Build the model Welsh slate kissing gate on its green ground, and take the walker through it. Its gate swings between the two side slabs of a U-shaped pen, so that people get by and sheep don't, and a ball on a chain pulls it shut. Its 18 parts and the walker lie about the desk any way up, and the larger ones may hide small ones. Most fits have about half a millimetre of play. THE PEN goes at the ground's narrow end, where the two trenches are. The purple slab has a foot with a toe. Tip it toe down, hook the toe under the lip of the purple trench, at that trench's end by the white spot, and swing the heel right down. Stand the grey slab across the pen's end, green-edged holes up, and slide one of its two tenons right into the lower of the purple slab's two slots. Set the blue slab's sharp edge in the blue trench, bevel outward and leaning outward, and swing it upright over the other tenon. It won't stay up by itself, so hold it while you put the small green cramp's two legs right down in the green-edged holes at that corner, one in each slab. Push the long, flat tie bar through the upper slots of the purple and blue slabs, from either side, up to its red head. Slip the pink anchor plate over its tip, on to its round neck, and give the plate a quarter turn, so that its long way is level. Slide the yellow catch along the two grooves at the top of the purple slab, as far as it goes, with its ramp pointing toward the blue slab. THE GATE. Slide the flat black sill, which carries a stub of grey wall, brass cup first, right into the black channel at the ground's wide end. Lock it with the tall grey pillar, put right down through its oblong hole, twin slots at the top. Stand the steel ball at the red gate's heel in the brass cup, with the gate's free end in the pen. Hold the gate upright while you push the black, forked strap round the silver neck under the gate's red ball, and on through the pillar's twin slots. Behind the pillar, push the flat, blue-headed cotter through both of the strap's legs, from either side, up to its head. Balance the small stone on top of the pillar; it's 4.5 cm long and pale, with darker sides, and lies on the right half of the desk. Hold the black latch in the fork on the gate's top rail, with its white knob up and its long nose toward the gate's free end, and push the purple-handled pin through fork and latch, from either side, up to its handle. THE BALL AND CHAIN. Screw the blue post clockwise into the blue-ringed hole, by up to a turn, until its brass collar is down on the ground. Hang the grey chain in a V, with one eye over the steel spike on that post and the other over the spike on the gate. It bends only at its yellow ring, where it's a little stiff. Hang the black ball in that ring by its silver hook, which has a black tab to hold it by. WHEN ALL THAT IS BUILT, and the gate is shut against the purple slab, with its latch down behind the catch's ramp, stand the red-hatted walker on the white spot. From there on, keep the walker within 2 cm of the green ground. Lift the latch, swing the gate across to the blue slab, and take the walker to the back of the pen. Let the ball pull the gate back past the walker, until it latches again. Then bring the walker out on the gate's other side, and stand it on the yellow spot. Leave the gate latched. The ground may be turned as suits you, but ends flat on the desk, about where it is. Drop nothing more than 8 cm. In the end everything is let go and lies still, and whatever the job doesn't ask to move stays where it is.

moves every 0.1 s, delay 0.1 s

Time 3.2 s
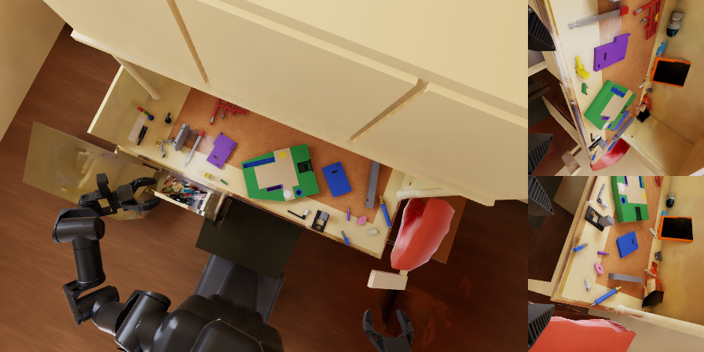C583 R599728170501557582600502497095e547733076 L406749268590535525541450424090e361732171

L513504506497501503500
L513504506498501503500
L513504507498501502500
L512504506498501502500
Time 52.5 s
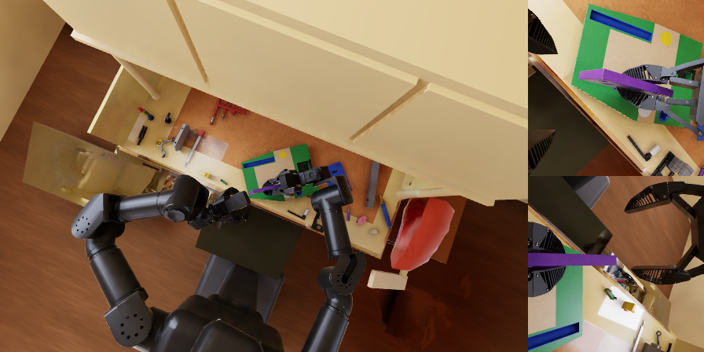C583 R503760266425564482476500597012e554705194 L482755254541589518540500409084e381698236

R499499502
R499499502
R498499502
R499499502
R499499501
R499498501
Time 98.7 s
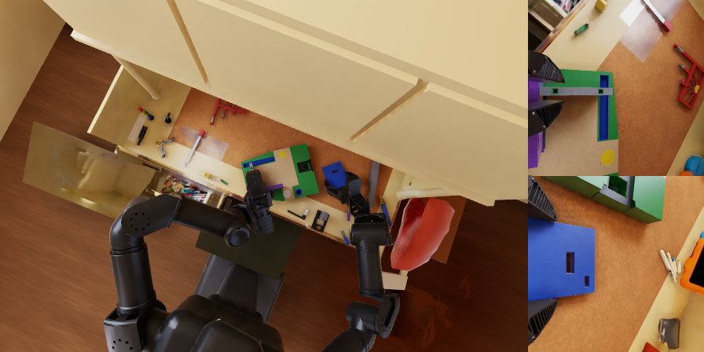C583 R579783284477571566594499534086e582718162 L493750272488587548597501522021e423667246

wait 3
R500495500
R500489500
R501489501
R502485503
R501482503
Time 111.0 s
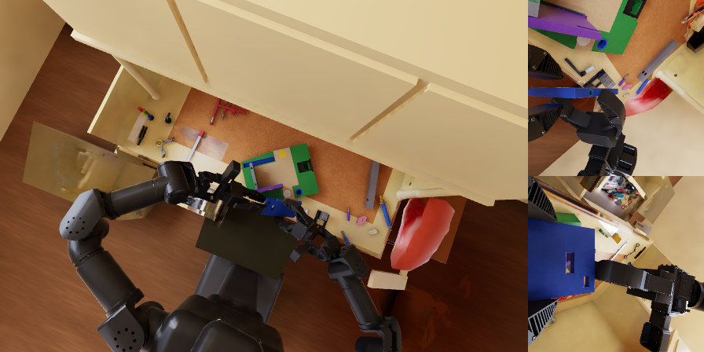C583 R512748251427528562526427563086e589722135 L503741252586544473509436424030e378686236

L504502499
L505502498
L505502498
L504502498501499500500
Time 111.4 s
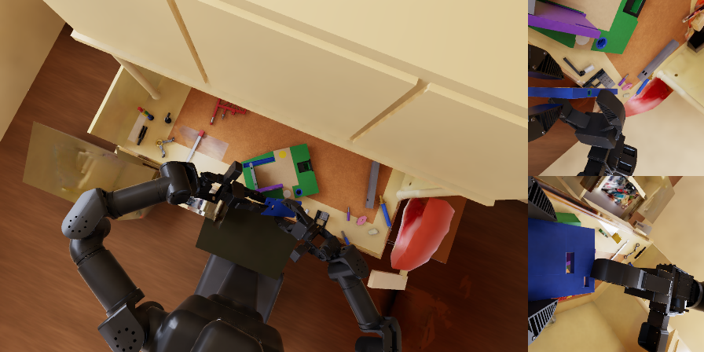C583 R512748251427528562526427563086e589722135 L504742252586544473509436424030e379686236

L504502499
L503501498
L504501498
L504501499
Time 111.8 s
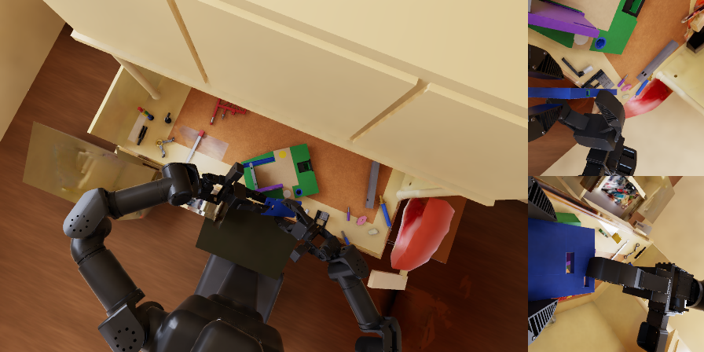C583 R512748251427528562526427563086e589722135 L506742251586544474509437423030e380687237

L503501499
L503501499
L504501499
L504501498
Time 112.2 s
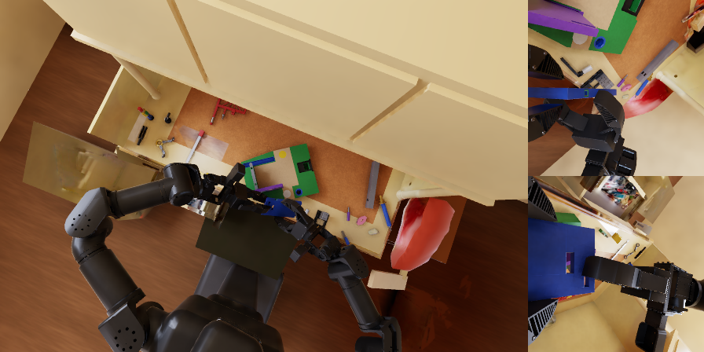C583 R512748251427528562526427563086e589722135 L507743251586544474509437423030e380687237

L503501499
L503502499
L503501499
L502501499500500500470
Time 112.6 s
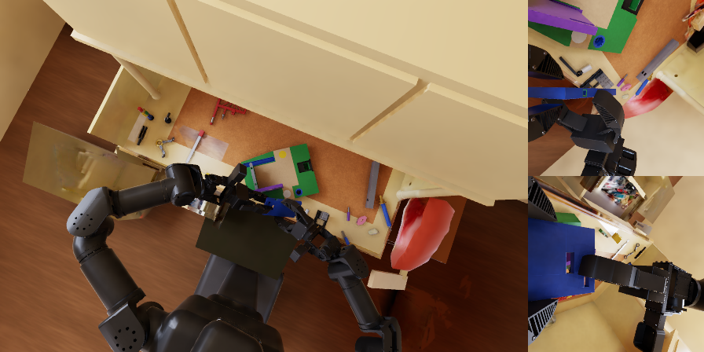C583 R512748251427528562526427563086e589722135 L508743251586544474509437423030e381687238

L501500500500500500470
L501500499500500500480
L501500500500500500488
L501500500500500500488
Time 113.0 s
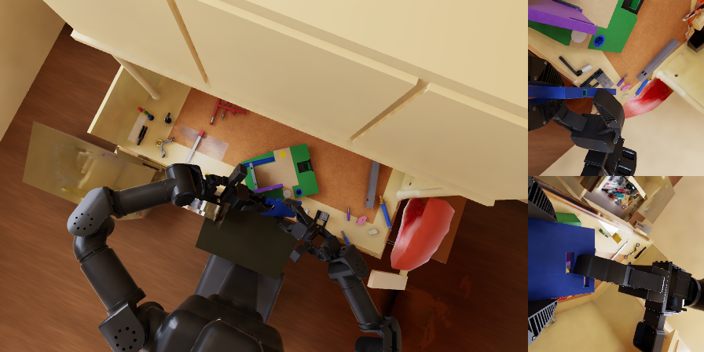C583 R513748251427528562526427563086e589722135 L508744250586544474509436423012e381688238

L501500500500500500488
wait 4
R499499500500499500514
R499499500500499500509
R499499500500500500507
hold
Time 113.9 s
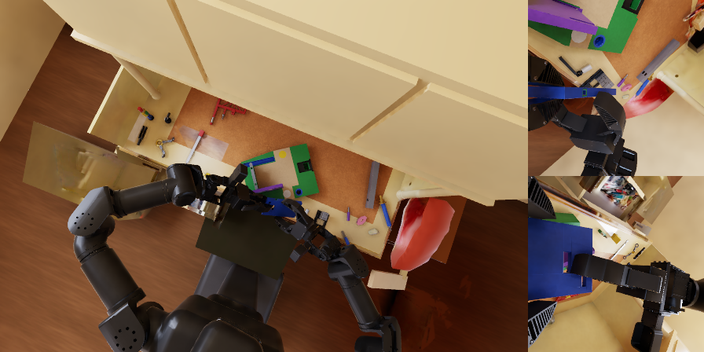C583 R512747251426528562526427564091e589722135 L508744250586544474509436423012e382688238

hold
R502501500
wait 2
R504499498
R507498495
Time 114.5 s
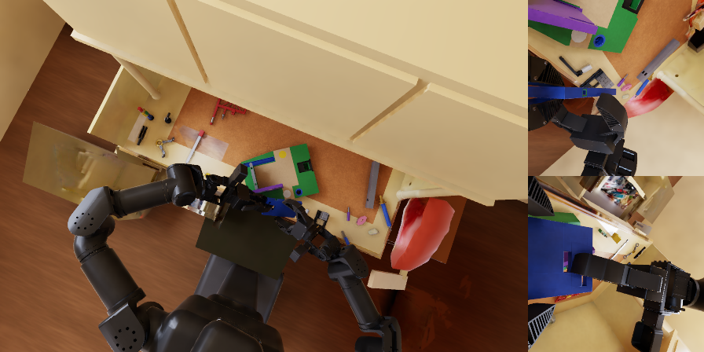C583 R513747251426528562526427563094e589721135 L508744250586544474509436423012e382688238

R507498494
R503498496
R503498496
R503498495
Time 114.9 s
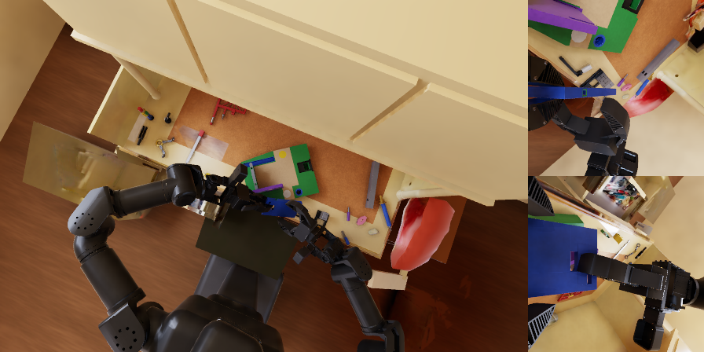C583 R515747250427528562526427563094e590720133 L508744250586544474509436423012e382688238

R504498495
R504498495
R504498496
R503498496
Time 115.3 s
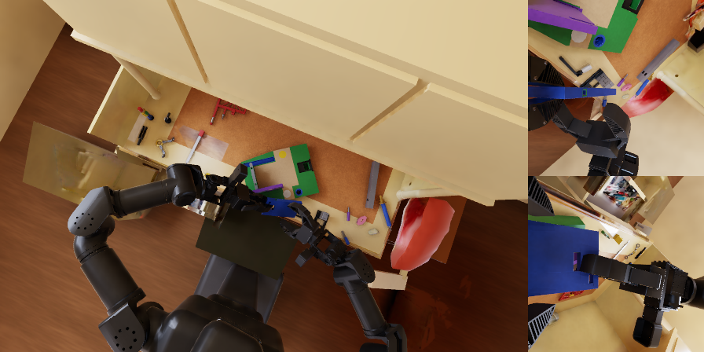C583 R517746248427528562526427563094e591718131 L508744250586544474509436423012e382688238

R502498497
R502499497
R502499497
R501499498
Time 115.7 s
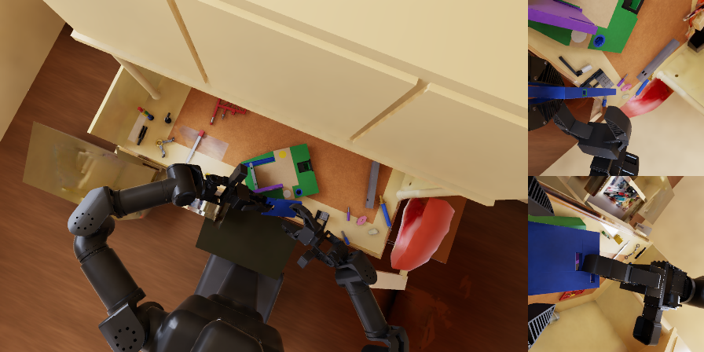C583 R518746247427528562526427563094e592717130 L508744250586544474509436423012e382688238

R500498498
R501499497
R501499497
R501499498
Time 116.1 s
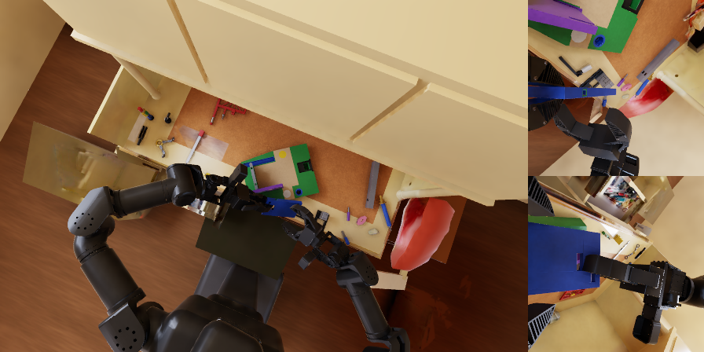C583 R519745246427528562526427563094e592717130 L508744250586544474509436423012e382688238

R501499498
R501499498
R502499498
R501498498
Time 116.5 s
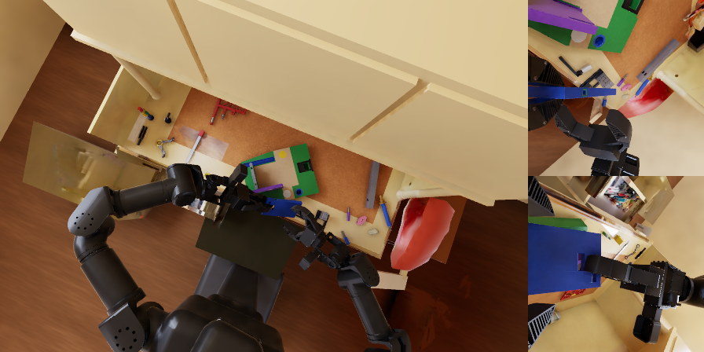C583 R520745245427528562526427563094e592716129 L508744250586544474509436423012e382688238

R501499498
R501499497
R502499497
hold
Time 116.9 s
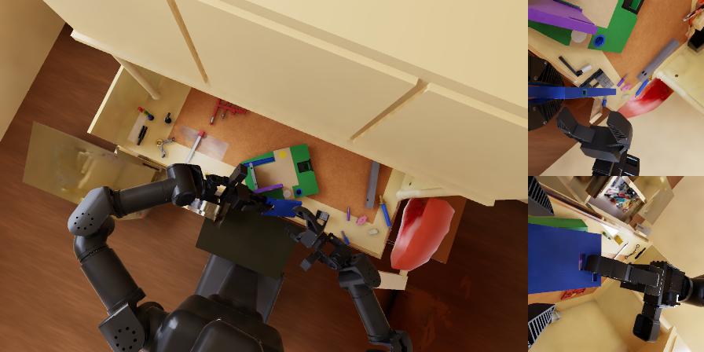C583 R521745245427528562526427563094e593715128 L508744250586544474509436423012e382688238

hold
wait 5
R500501504497500498500 L497499505503500497490
R500501507495500495500 L495498511506500494490
R499498506497500497500 L496501507503500496490
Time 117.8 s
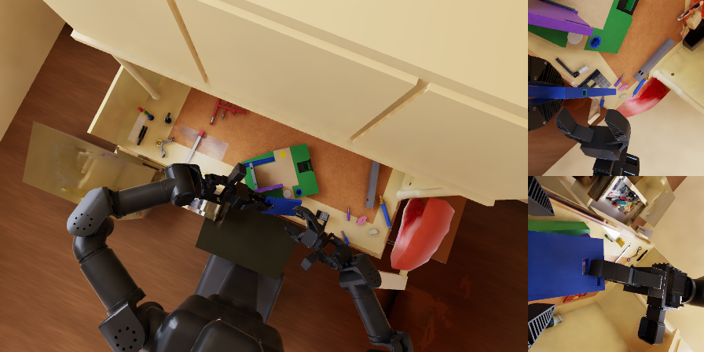C583 R521745245427532561524429566094e593715128 L508743252587542475507439421012e381688237

R498497505498500498500 L496502506502500498490
R499501507497501497500 L494501510503499497490
R499499508497500496500 L493500513504498497490
R499499507496500496500 L493501512504499497490
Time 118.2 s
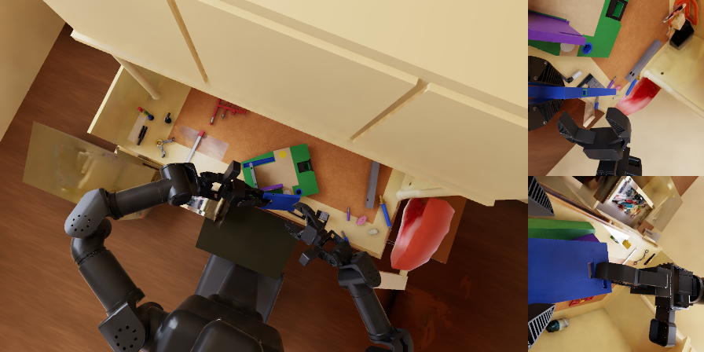C583 R521745248430538560522431569094e593714131 L506742256589539478504443418012e379689236

R499498508496500497500 L494500512503499497490
R498499508497500497500 L493501513503499497490
R499500507498500497500 L494501510503499497490
R500500507498500497500 L494501510
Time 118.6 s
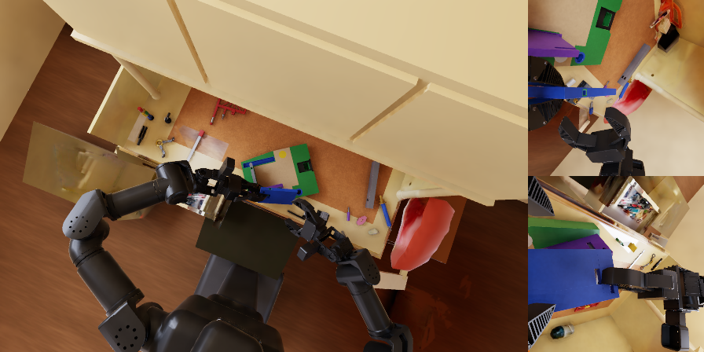C583 R522745250432544558519434572094e593714134 L504741261592535481502448415012e377690235

R500500509497501497500 L494501511502499499490
R500500511497501497500 L494500513503498499490
R499500511497500497500 L494499513502498498490
R501501511497500497500 L493499513502499498490
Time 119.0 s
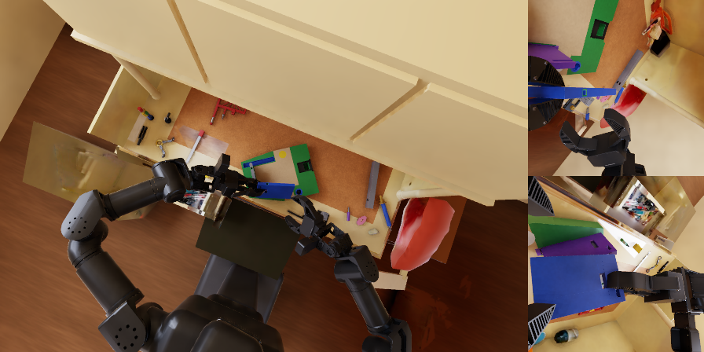C583 R521746253434549556517436575094e592715138 L501741266593534484503451413012e376690234

R502501511497501497500 L493499514502498499490
R502501511497501496500 L494499513502498499490
R500500510497500497500 L494499512502499499490e498506498
R501500512497500497500 L494499512502498499490e497506497
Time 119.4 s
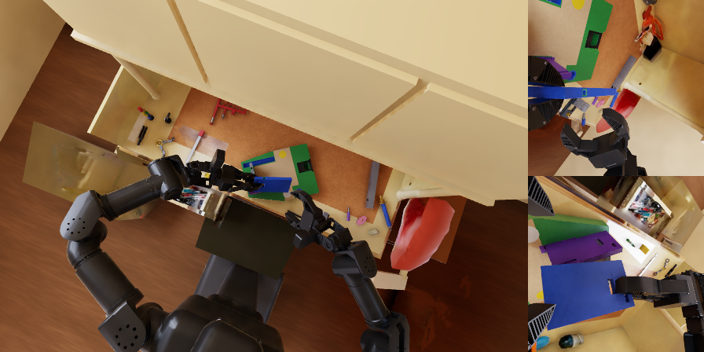C583 R522746257436555554514439578094e591715143 L499739271594532487503454411012e375690233

R502502513497501497500 L494498513502498499490
R501501513497501497500e493505515 L494498513502498499490
R501501512497500496500 L494498513502498499490
R501499514497501497500 L493498513502498499490
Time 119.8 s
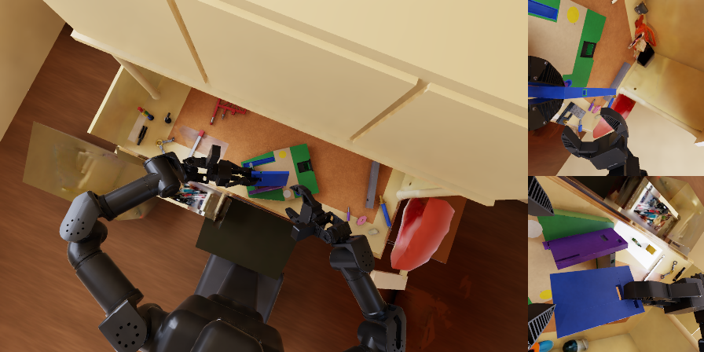C583 R522747262439560552512443581094e589716149 L496738277595531490505456410012e374691233

R502500514497501497500 L493498513502498499490
R501501513497500497500 L494498513502498499490
R502501512497501497500 L495499512502498499490
R502501512497501497500 L494499512502497500490
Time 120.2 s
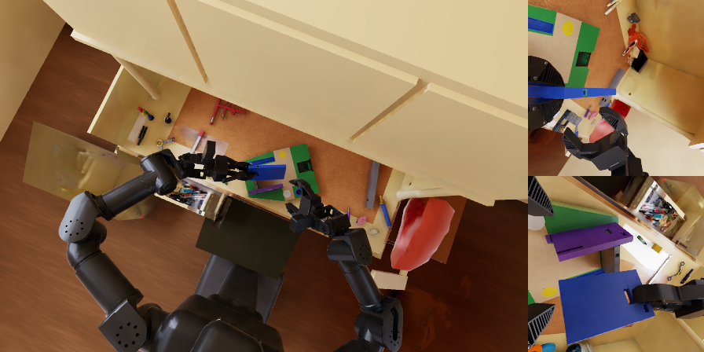C583 R522747266442565549510446583094e587716155 L494737282595529493506459409012e374691232

R501501512497500496500 L493499512502497500490
R501501513497501496500 L493498514502497500490
R501500513497501497500 L494497514502497500490
R501501513497501497500 L494496514502497500490
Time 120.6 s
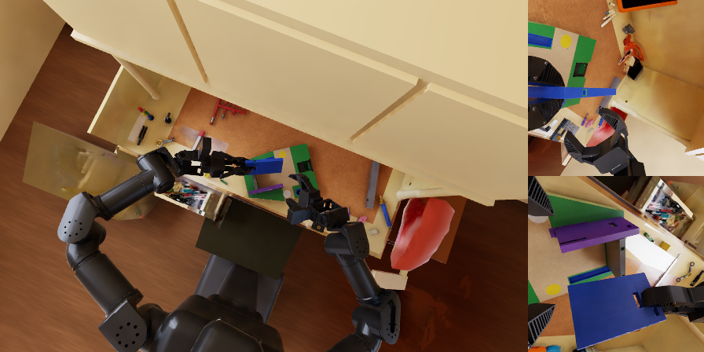C583 R522747271445570547508449586094e585714161 L491736287596529498510462408012e373691232

R502501514497501496500 L494496514503497500490
R501501513496500496500 L494497514503497500490
R502500511497500497500 L495497512502497499490
R502501513497501497500 L495501511502496500490
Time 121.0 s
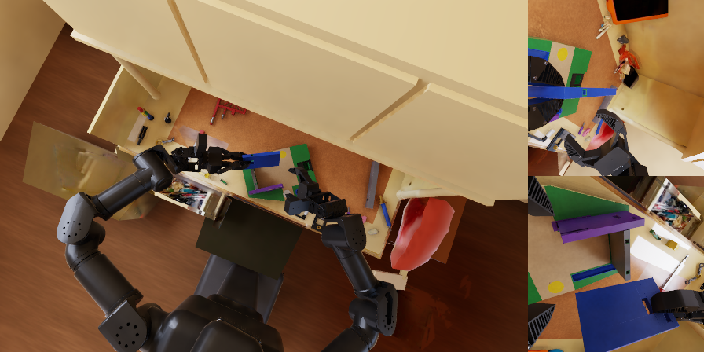C583 R523748275449574543506453588094e582712168 L489735292596529503513465407012e373691231

R502502514495501495500 L495505510502495502490
R501501515495501495500 L495508509502495502490
R502500516495501495500 L496508508502496501490
R503501514495501495500 L496509507502496502490
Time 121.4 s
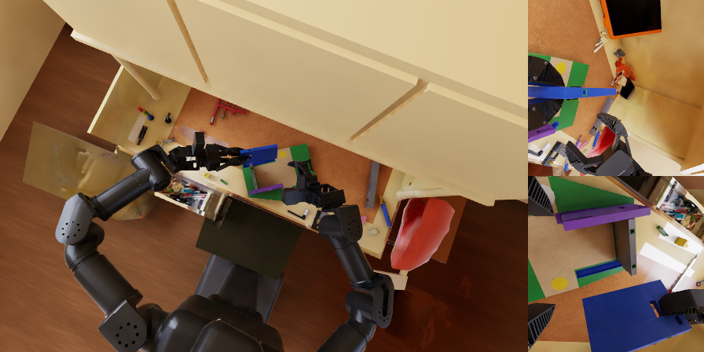C583 R523749281454580538505459591094e578709175 L487736297595530510520469407012e372691231

R502499512496501495500 L497512504
R502500509496501496500 L499514500e501510499
R501500507497501496500e489497511 L500518499e502512500
R502501507497501496500e489497511 L500518500
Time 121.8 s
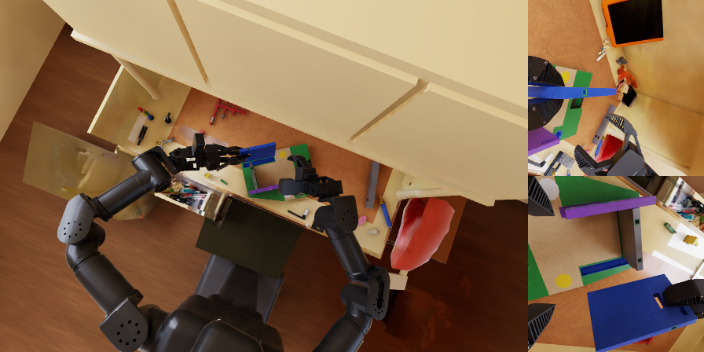C583 R523749284459585534503464593094e573706181 L486740298594531514523471407012e372693231

R500500507496501497500 L500517500
R502500507496501497500 L500516500
R501499505498501497500 L501516499
R502500503 L501515499
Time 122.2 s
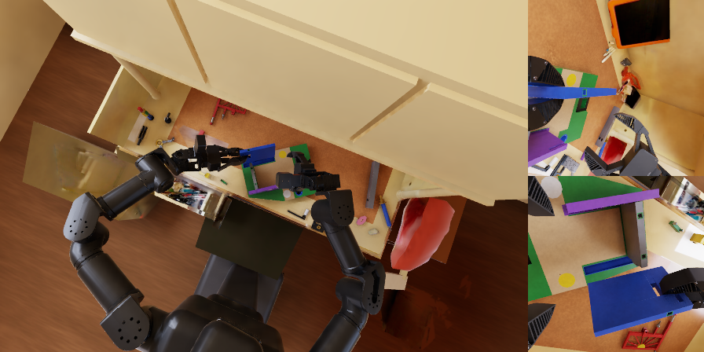C583 R524749287463588530503469595094e569704185 L486746299594531514523471407012e373696231

R501500502499500498500 L500515498
R501500503 L500514498
R500499503498500499500 L500513499
R501500502 L501511499
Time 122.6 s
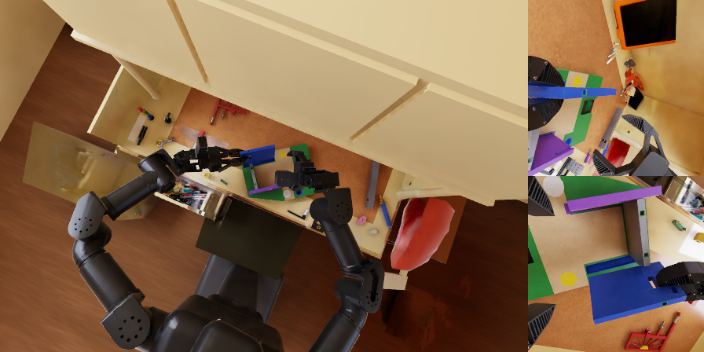C583 R524749287464589529502470595094e568703187 L486750299594531514523471407012e374698231

R500499502499500498500 L500510499
L500510498
R500499502 L500512498
R501500502 L500513497
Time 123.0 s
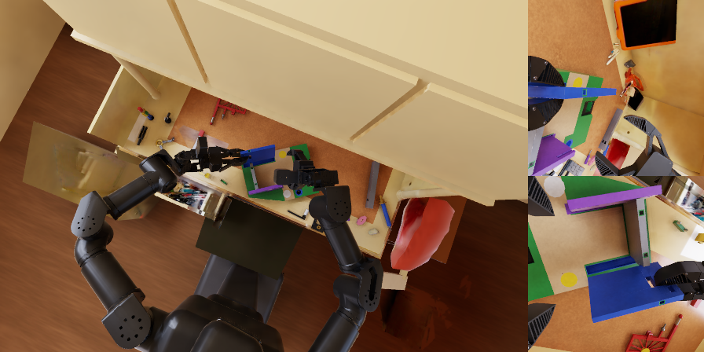C583 R524749288466590527502472596094e567702188 L486752299594530514523471407012e375699232

L500512497
L501507498
L501507498
L501507498
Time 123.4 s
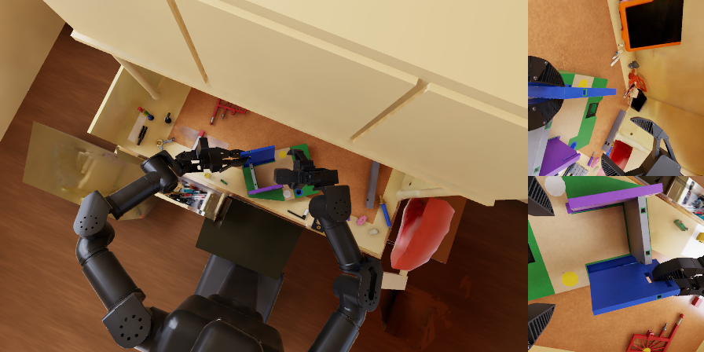C583 R524749288466590527502472596094e567702188 L486755299594531514523471407012e376700232

L501507497
L500506497
L500506498
Re501494501 L501506498
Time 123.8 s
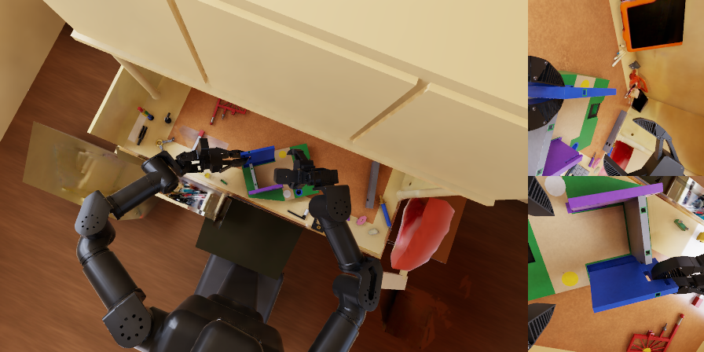C583 R524749288466590527502472596094e567702188 L486756299594531514523471407012e376700232

Re501494501 L501506498
R503500500 L501506498
L501506498
L501505498
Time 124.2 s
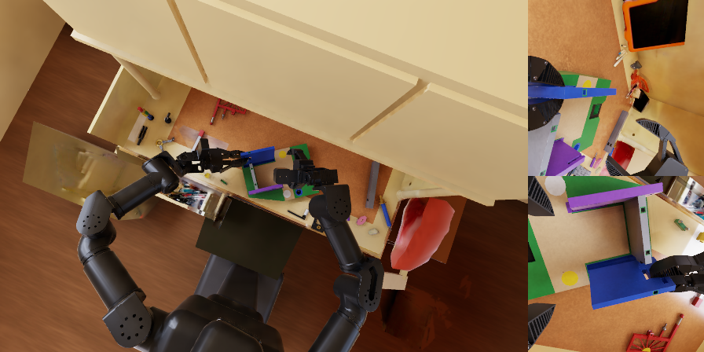C583 R524749288466590527502471596094e567701188 L486758299594531514523471407012e376701232

L501505498
L501505498
L500505499
L500505499
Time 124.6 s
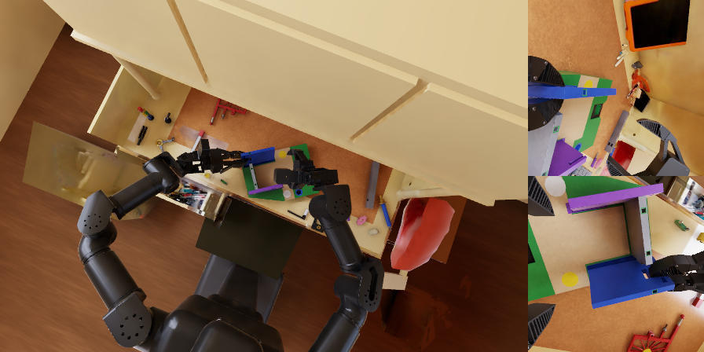C583 R524750288466590527502472596094e567701188 L486759299594531514523471407012e377701232

L501504499
L501503498
L500502499
L500502499
L501502499
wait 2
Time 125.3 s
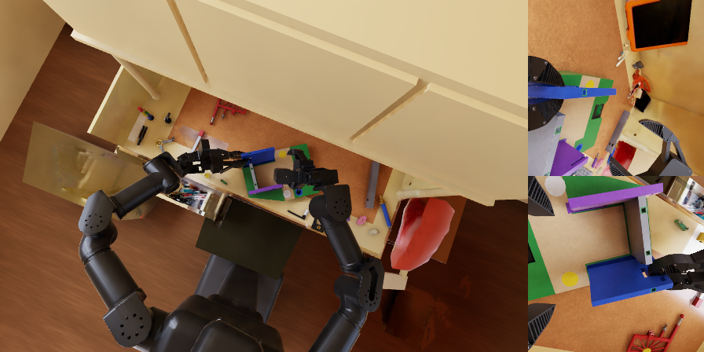C583 R524749288466590527502472596094e567701188 L486759299594531513523471407012e377702232

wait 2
L499500500
L498501500
L499503499
L499506498
L499504499
L502503499
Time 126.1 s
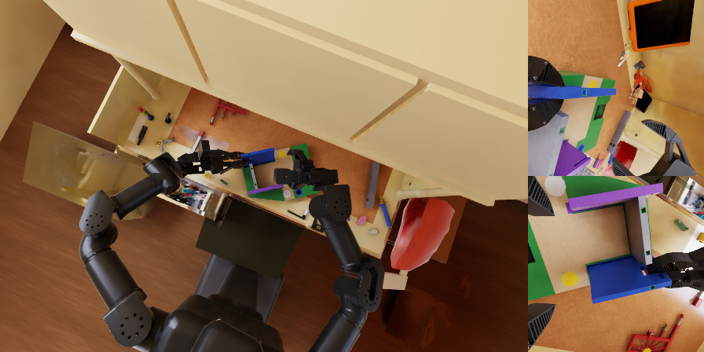C583 R524749288466590527502472596094e567701188 L485761298594531513523470407012e377702232

L504502500
L504501500
L501502500500499499490
L500503499
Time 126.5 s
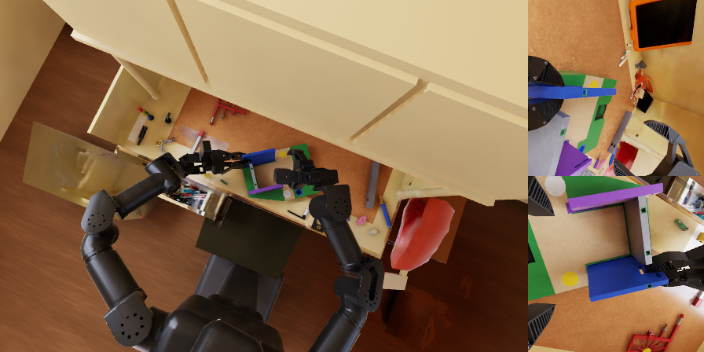C583 R524749288466590527502472596094e567701188 L486762298594531514523470407012e378703233

L500503499500500498490
L500502499501500497490
L500502499
L500502499
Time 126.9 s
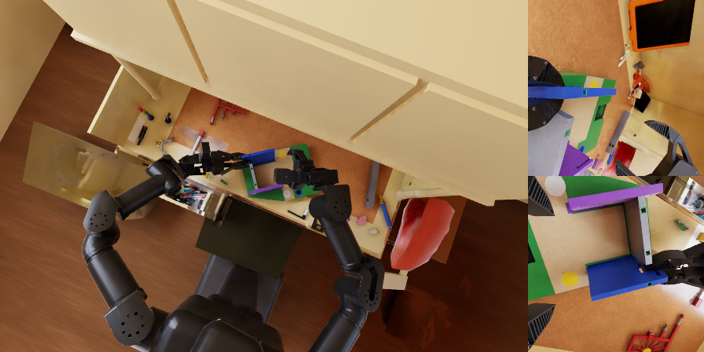C583 R524749288466590527502472596094e567701188 L486763298595529514523471407012e378705232

L500502500500500498490
L500502500
L500502499
L500501499501500498490
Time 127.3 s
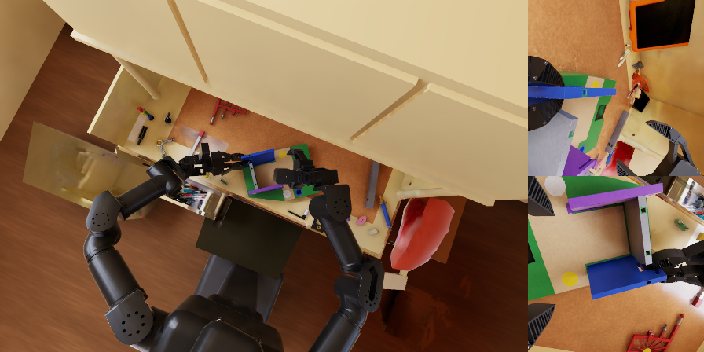C583 R524749288466590527502472596094e567701188 L486764298595527515523470407012e379706232

L499502499
L499503499
hold
L500501499
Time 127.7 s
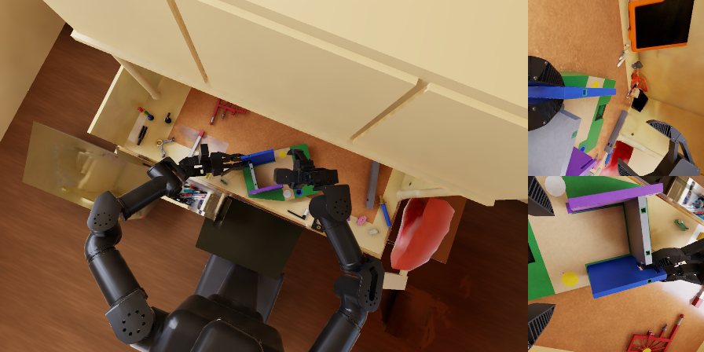C583 R524749288466590527502472596094e567701188 L486765297596526515522471407012e379707232

L500501498502501500490
L500501499500501499490
hold
L500501500498500500490
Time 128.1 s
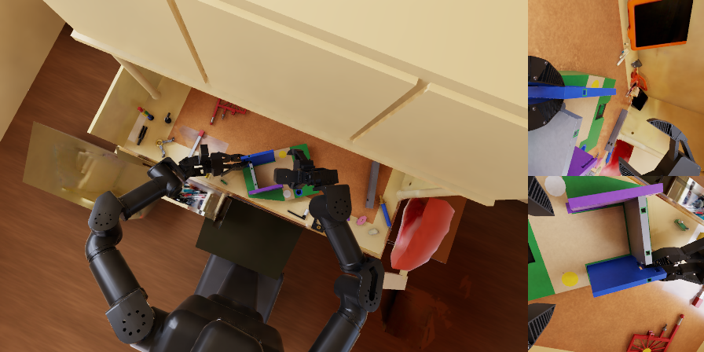C583 R524749288466590527502472596094e567701188 L486766297596525514522471407012e379707232

L500500500497500500490
L500500501
L500500500498500499490
L500500500497500499490
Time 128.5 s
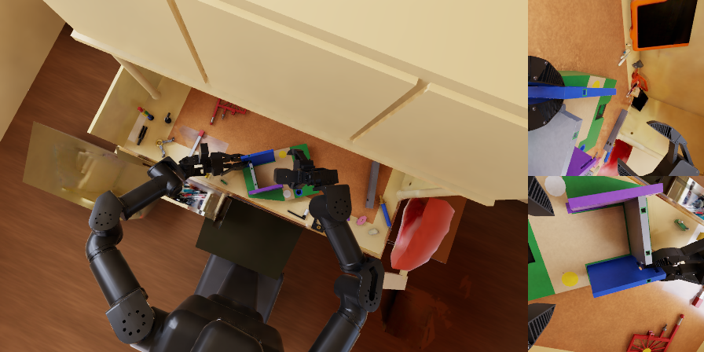C583 R524749288466590527502472596094e567701188 L486766297596525514522468408012e379707232

L500500500
hold
hold
hold
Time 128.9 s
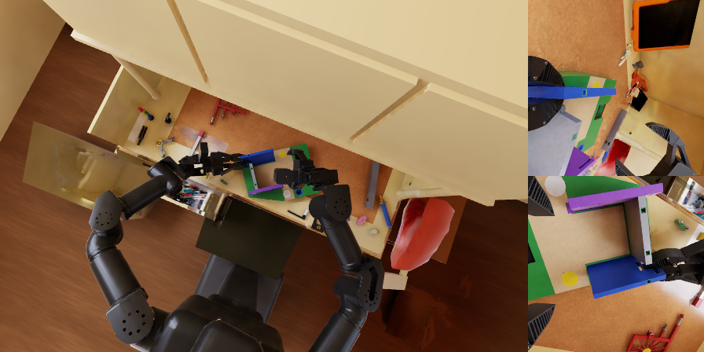C583 R524749288466590527502472596094e567701188 L485766298596525514522466409012e380707232

hold
L500500500499500500514
L500500500499500500510
L500500500500500500508
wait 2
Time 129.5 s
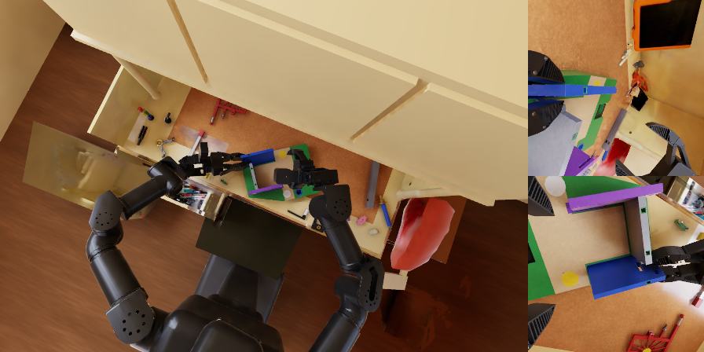C583 R524749288466590527502472596094e567701188 L486766297596525513521465409021e379707232

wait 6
L494499499
L488498498
L487498498
L488498497
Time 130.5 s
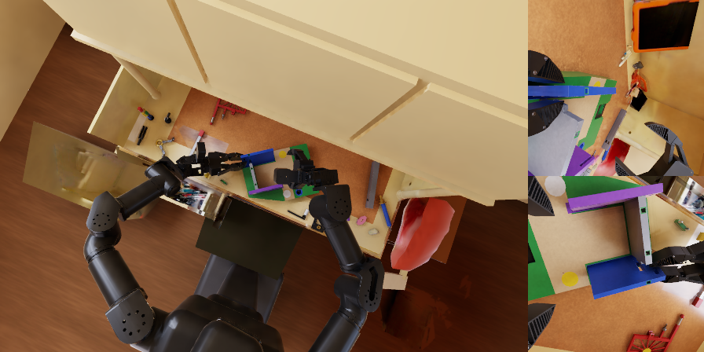C583 R524749288466590527502472596094e567701188 L483765297596524514522465409021e378706231

L487498497
L485497498
L485497497
L486497497
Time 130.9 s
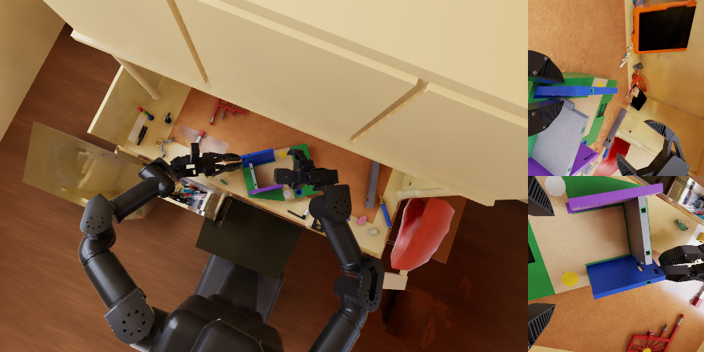C583 R524749288466590527502472596094e567701188 L477764297596524514522465409021e374705229

L489498498
L488499497502505502506
L486499495504510504506
L488499500504507504500
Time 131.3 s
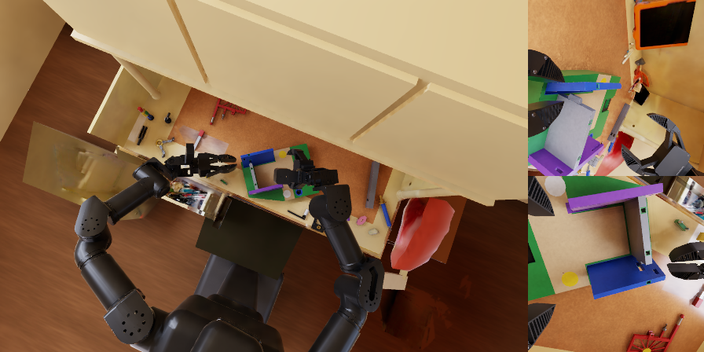C583 R524749288466590527502472596094e567701188 L473763294596526508517467407024e372703228

L489501499505509505500
L489504494507513507500
L488504496508514508500
L488504495507514507500
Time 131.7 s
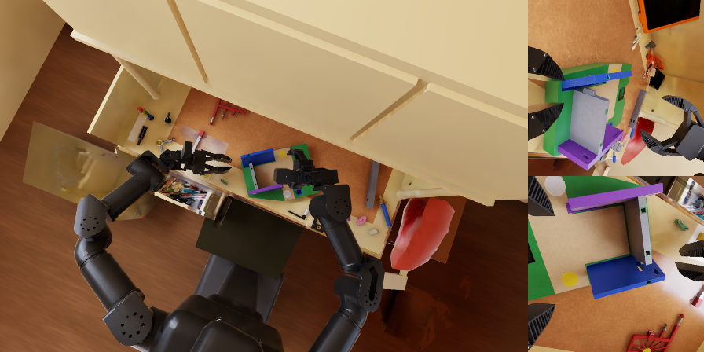C583 R524749288466590527502472596094e567701188 L468764292594534495503477403026e373702230

L492502498505508504500e503503501
L492503498504507504500e502503500
L488504494505510505500
L489503496505509505500
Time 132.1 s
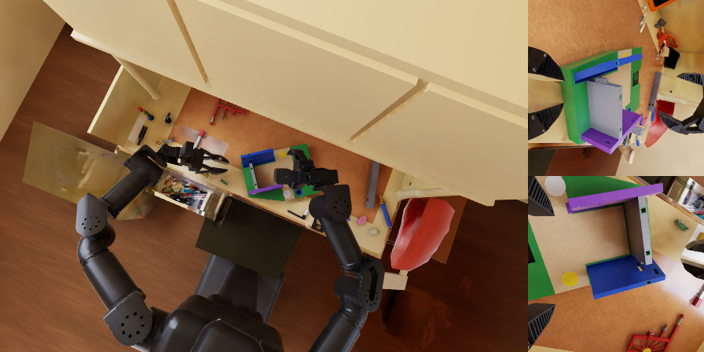C583 R524749288466590527502472596094e567701188 L464765290589542484489484402026e375702231

L490502496505509505500
L490503495505510505500
L489502496504509504500
L493502498503505503500
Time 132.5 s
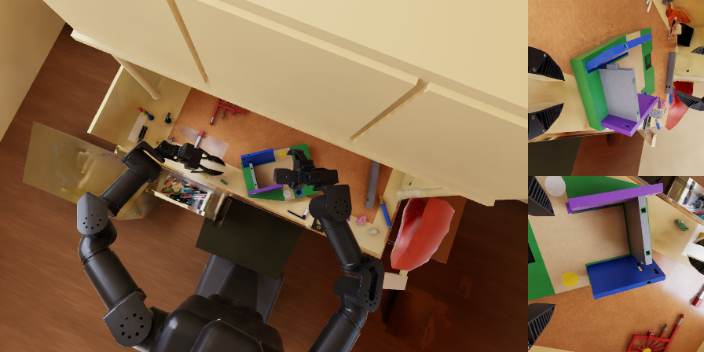C583 R524749288466590527502472596094e567701188 L459766288583549475476490403026e377702232

L494502498503505503500
L492502496503507503500
L492501497504507503500
L492502498504506504500
